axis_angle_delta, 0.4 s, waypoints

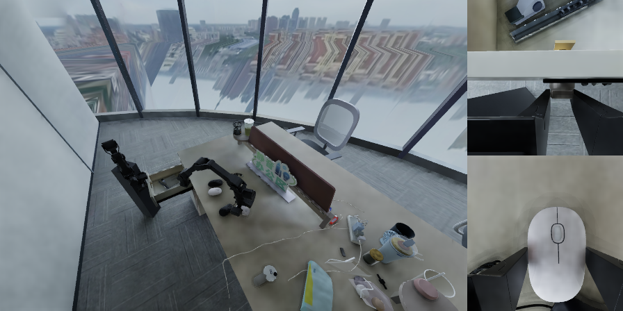R -95 -804 39, -5 -22 -97, -98 19 0, 53. L -34 102 -142, 31 -24 -92, -66 -75 -3, 18. Camera -640 -915 991, 72 23 -66, 31 -95 0

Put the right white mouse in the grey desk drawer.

right position: 2.0 3.5 5.8; rotation: -0.93 0.22 -0.30 0.9; gripper: 4.2
left position: 0.0 0.0 0.0; rotation: 0.63 0.14 -0.77 0.3; gripper: 1.3
